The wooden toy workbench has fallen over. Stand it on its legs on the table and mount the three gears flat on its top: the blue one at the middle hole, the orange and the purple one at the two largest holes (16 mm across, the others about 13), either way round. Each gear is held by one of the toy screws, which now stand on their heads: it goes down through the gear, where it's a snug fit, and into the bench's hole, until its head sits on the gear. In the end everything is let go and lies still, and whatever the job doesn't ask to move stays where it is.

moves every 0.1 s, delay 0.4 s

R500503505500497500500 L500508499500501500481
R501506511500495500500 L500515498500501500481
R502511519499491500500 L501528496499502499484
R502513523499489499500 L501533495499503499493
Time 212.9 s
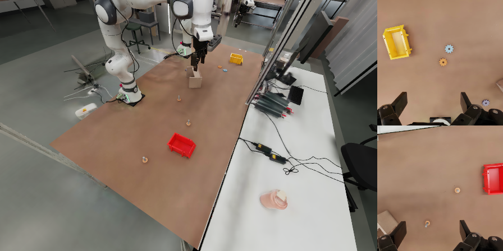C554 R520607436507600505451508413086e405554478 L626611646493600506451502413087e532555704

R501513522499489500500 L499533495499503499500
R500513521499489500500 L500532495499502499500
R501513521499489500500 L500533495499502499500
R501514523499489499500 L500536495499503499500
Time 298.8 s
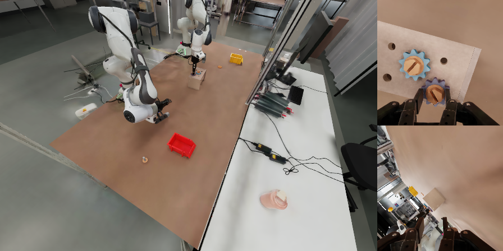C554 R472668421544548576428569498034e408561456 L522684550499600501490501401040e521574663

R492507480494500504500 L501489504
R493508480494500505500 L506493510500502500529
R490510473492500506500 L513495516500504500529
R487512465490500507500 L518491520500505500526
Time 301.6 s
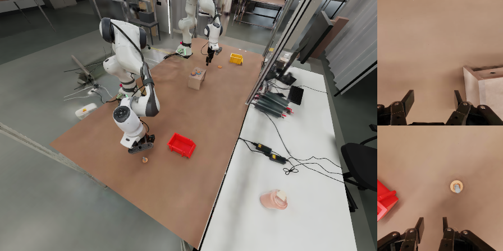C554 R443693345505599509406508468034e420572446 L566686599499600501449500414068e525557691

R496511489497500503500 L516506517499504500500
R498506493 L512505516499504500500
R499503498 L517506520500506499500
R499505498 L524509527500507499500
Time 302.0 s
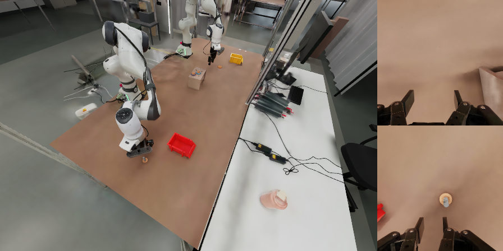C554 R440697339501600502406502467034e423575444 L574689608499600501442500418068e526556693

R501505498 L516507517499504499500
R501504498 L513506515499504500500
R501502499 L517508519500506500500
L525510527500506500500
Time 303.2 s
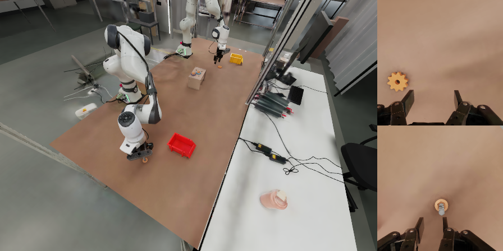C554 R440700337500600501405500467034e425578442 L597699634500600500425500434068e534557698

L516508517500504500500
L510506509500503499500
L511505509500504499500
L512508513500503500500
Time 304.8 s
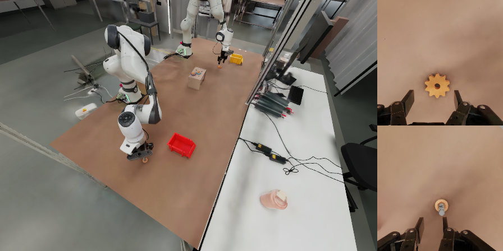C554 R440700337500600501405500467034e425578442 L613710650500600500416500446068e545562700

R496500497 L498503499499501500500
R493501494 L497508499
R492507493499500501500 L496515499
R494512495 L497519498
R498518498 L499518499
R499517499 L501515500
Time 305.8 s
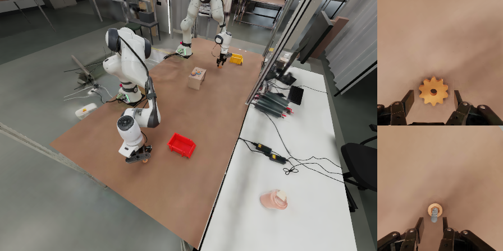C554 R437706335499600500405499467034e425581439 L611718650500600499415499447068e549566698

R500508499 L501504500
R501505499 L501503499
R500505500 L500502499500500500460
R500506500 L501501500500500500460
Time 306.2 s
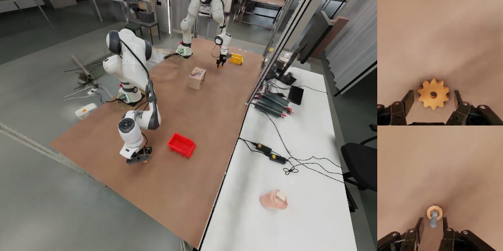C554 R437710335499600500405499467034e426583438 L611720650500600499415499447068e550567698

R500505500 L501501500500500500460
R501502499500500500465 L501501500500500500460
R500500499500500500465 L500501500500500500460
R500500500500500500469 L500501500500500500460
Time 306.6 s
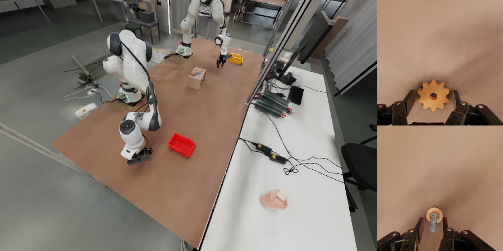C554 R437712335499600500405499467034e426584437 L611721650500600499415499447056e551567697

R500501501500500500479 L500501500500500500460
R501500501500500500488
R500500501500500500490
R500500501500500500490
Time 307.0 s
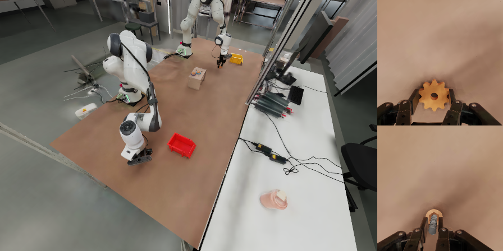C554 R437713334499600500405499467011e427585437 L611720650500600499415499447052e551567697

R500496501500500500490 L500497500
R500493501 L500493500
R501483502 L498484498
R500476504502500500490 L494476496
R504476515505501499490 L484475488501502500490
R506480524508501499490 L477479482
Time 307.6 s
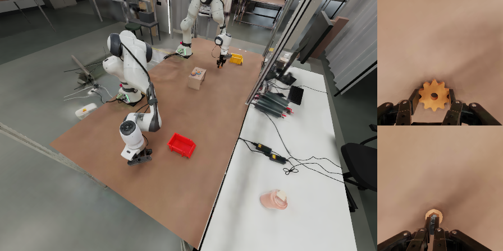C554 R437712334500600500405500467009e426584437 L612720650500600499415499447052e550566698

R506487521506501500490 L480487483500501500490
R508489522507501499490 L481488484500502500490
R509490528509501499490 L480488484500502500490
R511488533510501498490 L473485477500503500490
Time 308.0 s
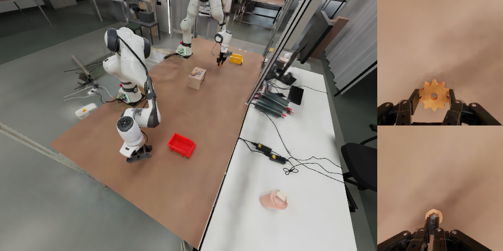C554 R439703340502600507405504468009e424580440 L607711645500600499414500449052e544562698

R507490520506501499490 L482489486
R506492520506501499490 L485490489
R507492526509501499490 L482490485500502501490
R513487534511501498490 L473485477500503501490
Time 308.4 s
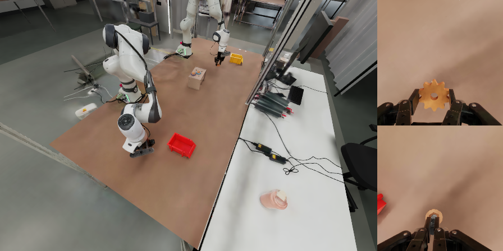C554 R444699351504598518405510470009e422576443 L598707637501600499412500452052e539560698

R508490520506501499490 L481489486
R507492519506501499490 L485490489501501500490
R509492527508501498490 L481490485500502500490
R513488534510502497490 L473485476500503500490
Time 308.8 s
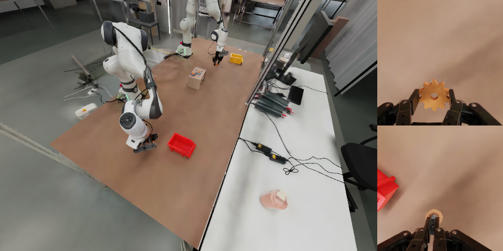C554 R448695362506595530405515472009e421574445 L590703629500600499411499455052e535558697

R507491519506502499490 L483489486
R506493520507501499490 L486491489
R510491526509501498490 L482489484500502500490
R513487533510501498490 L473485476501503500490
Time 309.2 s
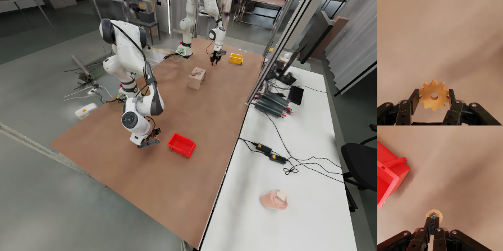C554 R452691372510591540405521476009e420571446 L582699622500600499409499458052e531557696

R507491519506501499490 L482488486
R507492520506501499490 L487491489500501500490
R509492526509501498490 L482490485500502500490
R513488533511501498490 L473485477500503500490
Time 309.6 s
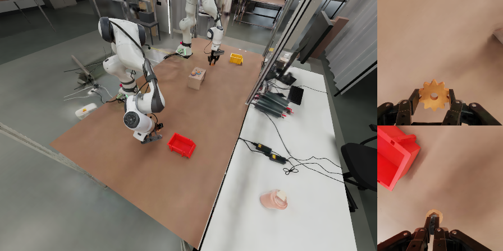C554 R456688383512585551406526480009e418570448 L574695615500600499408500460052e528556696

R507491519506501499490 L483488486
R507492519506502499490 L487490489
R509490526508502498490 L482491485500502500490
R513488534511501497490 L472486476500503500490
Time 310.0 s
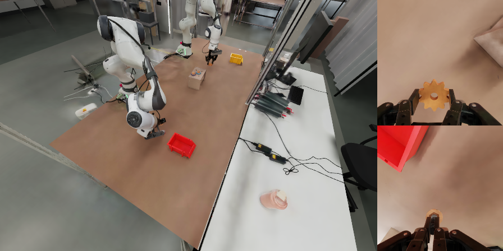C554 R461684394515578560406530484009e417568449 L566691608500600499407500463052e525555695

R507492519506501499490 L483490485
R507492519506501499490 L487492488501501500490
R509489526508501498490 L482492484501502500490
R513487534511502498490 L473488476501503500490
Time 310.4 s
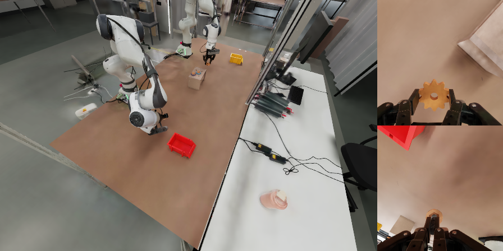C554 R465680404518570569407535489009e416567450 L558687600500600498406500466052e523555694

R507493519506501499490 L484491486
R507493519506501499490 L487496488500501500490
R510490526508501499490 L482499483500502500490
R513488534511501498490 L473496475500503500490
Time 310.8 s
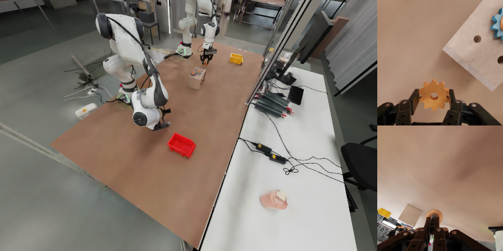C554 R469677415521562576408538495009e416566451 L550683593500600499405500469052e522555692

R507493520506501499490 L484497485
R507492518506502499490 L487498487501501499490
R509488525509502498490 L482499483500502499490
R513487534511501498490 L472499475
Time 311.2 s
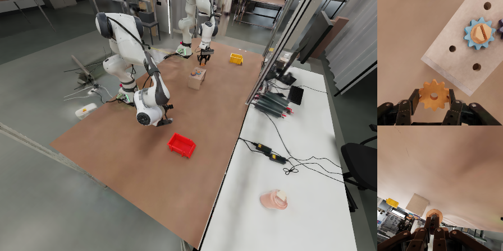C554 R473673425523552582409540500009e415565453 L542682585500600499404499472052e522557689

R508494520506500499490 L484499486501501500490
R508492519506501499490 L493501492
R508489522508502498490 L494503493500501500490
R509491525508501498490 L490504491
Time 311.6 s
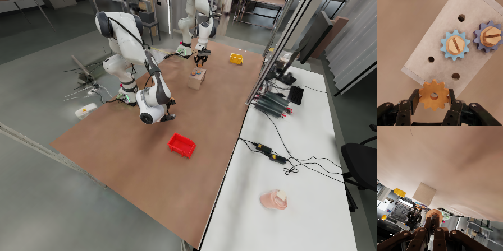C554 R477669436526541588410542507009e415565454 L534682578500600498403500474052e522559684

R507494519505500499490 L491503493
R505494511504500500490 L496500496
R503495509505501500490 L498500498
R503495509505501499490
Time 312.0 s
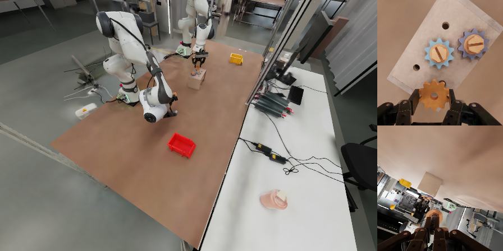C554 R481666445528531591411544512009e415564455 L531684574500600499403499475052e523561681

R503497509505501499490 L500501500
R503497507504501499490
R502497506504500499490 L500500499
R502497506504500499490 L499500499
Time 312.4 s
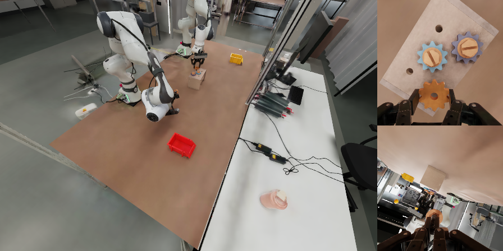C554 R483664449529525593411544516009e416564455 L530685573500600499403499475052e523562679

R502498506504500500490 L499501500
R502498505503501500490
R500498502
hold
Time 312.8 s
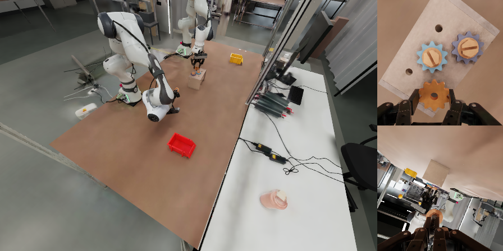C554 R484663453529519594412544519009e417565455 L530685573500600499403499475052e523562679

hold
hold
hold
hold
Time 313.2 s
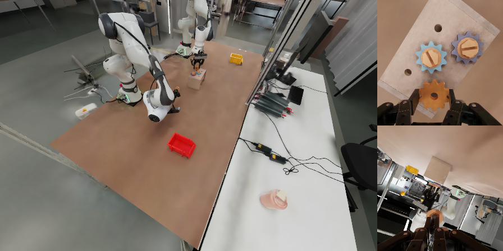C554 R485662454530517594412544521009e417565455 L529686573500600499403499475052e523562679

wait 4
R503498507502500499490 L501501498
R506495514504500499490 L501502497
R511492524508501498490 L501503497
R513490529509501498490 L500504498
R513490529509502498490 L500504498
R514490528508502498490 L500504498
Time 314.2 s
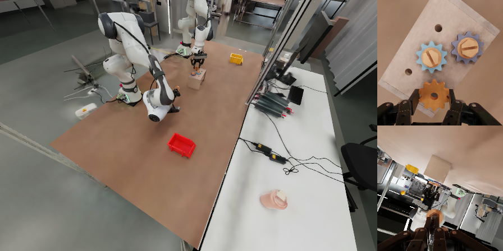C554 R485661456530514594413544521009e417565455 L530685573500600499403500475052e523562679

R513488529509502498490 L500505498
R514489531510501498490 L500504498
R510494521506501498490 L500503499
R510494520506502498490 L501502499
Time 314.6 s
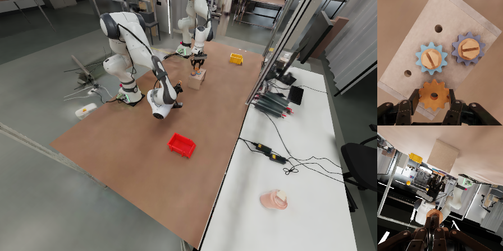C554 R490656468532500595414543529009e419565457 L530687573500600499403500475052e524563678

R512491523508502498490 L501502499
R514489533510502498490 L500502499
R511495523506501498490 L499501499
R510494519507501498490 L500501499
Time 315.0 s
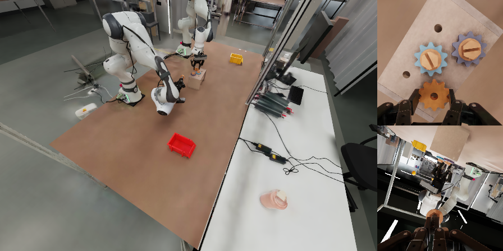C554 R494652478533489594416542534009e420565459 L530688573500600499403500475052e524563677

R511491522509502498490
R515490532510502498490
R511495523506501498490
R511493519506501498490 L500500499500501500514
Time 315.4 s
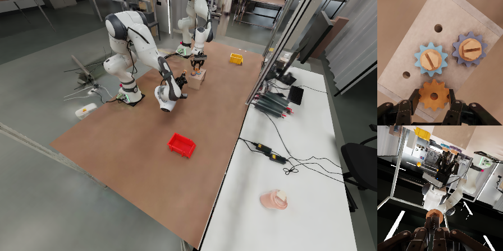C554 R498648489533477592417540540009e423565461 L530688572500600499403500475052e524563677

R512491521508502498490 L500500500500501500511
R514490533510502498490 L500501500500500500511
R510495523506501498490 L500500500500500500505
R511494518507502498490 L500498500
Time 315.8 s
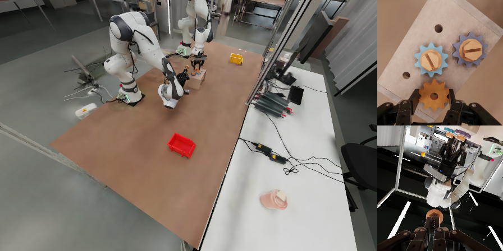C554 R503644499533466588419537545009e426567463 L530688572500600499403500476052e524563677

R512491520509502498490 L500495500
R515491533511502498490 L500493501
R511496524506501499490 L499495501
R511494518506502499490 L498490499499500501500
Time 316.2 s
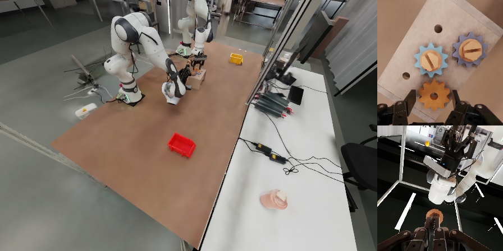C554 R507640510534456583420534550009e429569465 L530688572500600499403500476063e524563677

R512490520508502498490 L498484497498500502500
R514491530509501498490 L499479497497500502500
R512496525506501498490 L497475494493501504500
R510496512505502499490 L495471488489501506500
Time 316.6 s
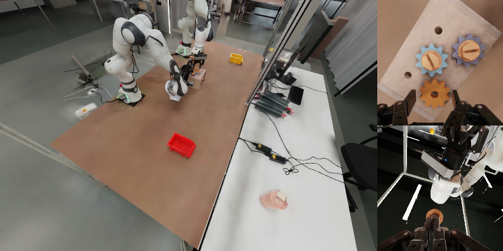C554 R511637520534446577422529555009e434571468 L530686572500600498403500476063e523562679

R505498505503502500490 L496477491491500505500
R502501504 L496478492491500505500
R502502500 L493475485488500507500
R502502498 L496476488489500506500
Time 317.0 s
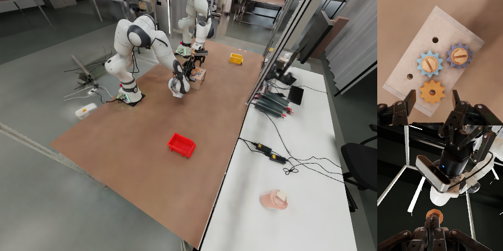C554 R515633530533437570423525558009e437574470 L529675567495599488403492477063e522560683

R502502499 L495476491490501505481
R501502500 L492473485487501506481
R501502500 L496475488488500506484
L496477490489500506494
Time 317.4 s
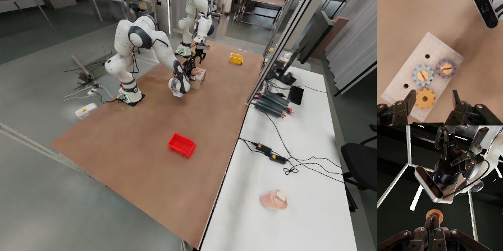C554 R515633531533436569423524559009e438574470 L528665562487596473404481478063e520557688

L494473486488500507500
L495475488489500506500
L496475489489501505500
L495473485487501506500
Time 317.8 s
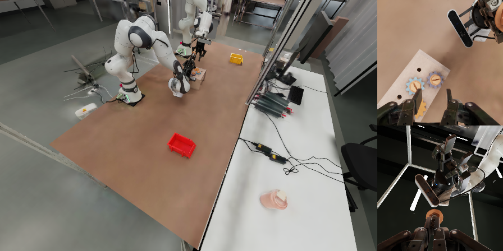C554 R515633531534436569423524559009e438574470 L525655556480589458406470482044e517554692

L495476487489500506500
L495476489490500505500
L495474487491500504500
L495474488491500504500
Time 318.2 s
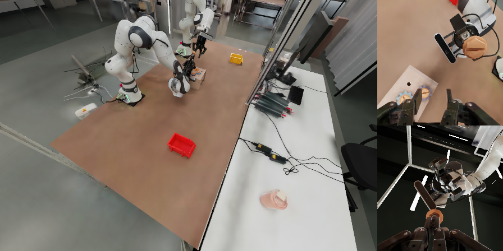C554 R515633531534436569423524560009e438574470 L524643550472577443409460489044e516553694

L497481492495501503500
L497486495497501502500
L498487495
L497489496499500501500
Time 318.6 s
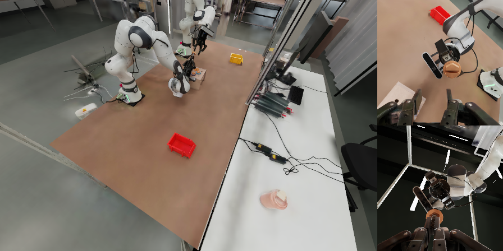C554 R516633531534436569423524560009e438574470 L522632545468567433412453494044e515553695

L498492498
L498493498499500500500
L498494499
L498494498
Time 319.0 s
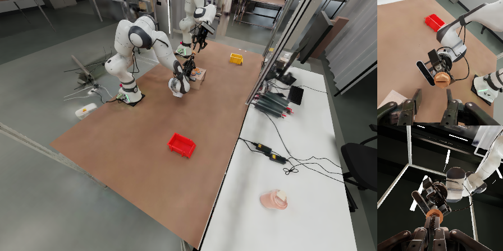C554 R516633531534436569423524560009e438574470 L521627542466565432413451497044e514553696

L499493498
L499495498
L499498500
hold
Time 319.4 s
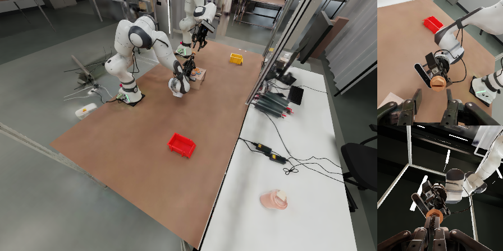C554 R516633531534436569423524560009e438574470 L520624541466564431413451497044e514553696

hold
hold
L498504498
L496507495
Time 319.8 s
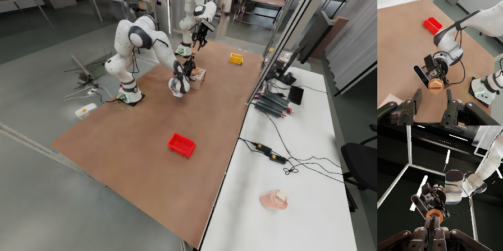C554 R516633531534436569423524560009e438574470 L520623541466564431413451497044e514553695

L496508492
L497506492
L497504493
L497504494
L498503495
L499503496
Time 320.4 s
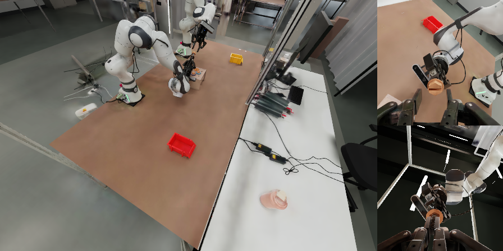C554 R516633531534436569423524560009e438574470 L518626539466564431413451497044e516554694

L498503495
L498502496
L500501497
L501500499499500500460
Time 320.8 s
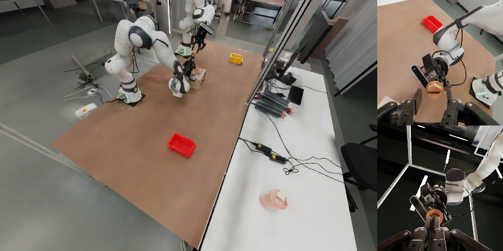C554 R516633531534436569423524560009e438574470 L518628537466564431413451497044e517555692

L500500499499500500460
L500500499500500500460
L500500500500500500469
L500500500500500500475
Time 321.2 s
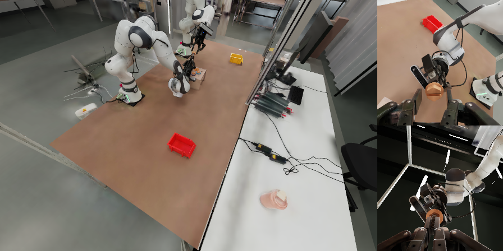C554 R516633531534436569423524560009e438574470 L517628536466564431413451497040e518555691

L500500500500500500475
L500500500500500500475
R500500500500500500525
R500500499500500500525
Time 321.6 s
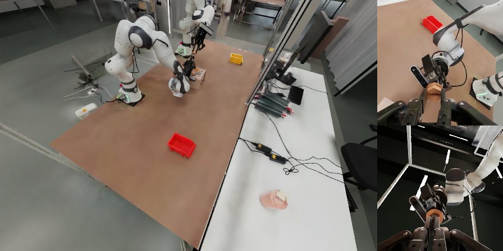C554 R516633531534436569423524560009e438574470 L517628536466564431413451497026e518555691

R499503497500500500524 L502498503
R497505494500500500515 L503495505
R493509487500499499506 L505497513503500498490
R490510481 L506501519506500497490
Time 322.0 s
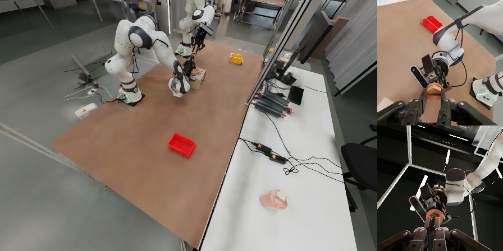C554 R516633531534436569423524560019e438575470 L517628536466564431413451497026e518555691

R487504472 L507514524511500495490
R484497469 L508523524514500494490
R488494479 L506519516510500495490
R491493486 L505517514510500495490
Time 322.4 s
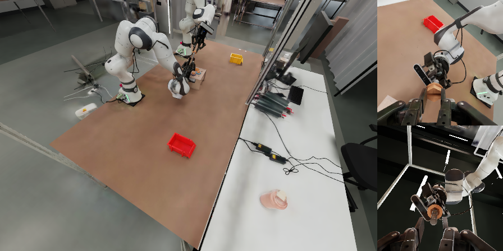C554 R514636526533436570423525559034e438575468 L519628540468567433412453495026e516554693

R492492489 L505523519513500494490
R492493488 L506521518512499494490
R495497492 L506520515511499494490
R498499500 L506525519513500493490
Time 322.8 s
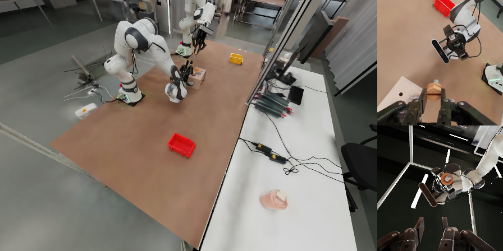C554 R509635517533436569424525559034e436575464 L521636548472579445409460489026e515553695

R499500503 L507522516512500494490
L506519515511499494490
L506523519514499493490
L505520516511500494490
